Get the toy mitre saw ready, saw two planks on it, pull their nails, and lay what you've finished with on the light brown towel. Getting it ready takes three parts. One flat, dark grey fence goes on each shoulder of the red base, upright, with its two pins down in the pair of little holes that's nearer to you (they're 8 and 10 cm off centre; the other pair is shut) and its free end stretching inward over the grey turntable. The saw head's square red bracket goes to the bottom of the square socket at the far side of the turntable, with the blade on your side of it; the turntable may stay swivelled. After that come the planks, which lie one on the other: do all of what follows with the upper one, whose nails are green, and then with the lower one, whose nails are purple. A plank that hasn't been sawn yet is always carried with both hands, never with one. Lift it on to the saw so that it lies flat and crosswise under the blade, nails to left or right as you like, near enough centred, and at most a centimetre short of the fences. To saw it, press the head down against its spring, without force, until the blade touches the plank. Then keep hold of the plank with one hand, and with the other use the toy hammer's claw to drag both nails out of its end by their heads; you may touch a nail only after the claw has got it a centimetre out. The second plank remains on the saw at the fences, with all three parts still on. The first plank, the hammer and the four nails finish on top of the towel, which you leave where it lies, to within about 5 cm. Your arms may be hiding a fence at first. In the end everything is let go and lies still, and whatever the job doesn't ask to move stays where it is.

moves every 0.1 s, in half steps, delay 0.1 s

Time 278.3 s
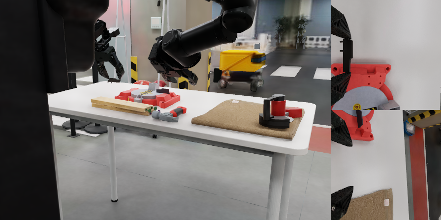C516 R521559556541561568585501448076e547487450 L440563600520590539591498458063e347479563

R550488463495504504500 L528500501518500491490
R564488452492506503500 L534504492520502490490
R543488471 L522504493512502493490
R541488472497504502500 L520506493511502494490
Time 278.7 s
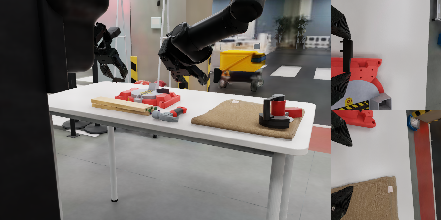C516 R530558548541565564584502445076e550481442 L445562601526582550590498457063e348482562

R548490461494504505500 L528502501518500491490
R565484454495506504500 L535504494520502490490
R543486471 L520508490511502494490
R542488469496504501500 L518506494511500494490
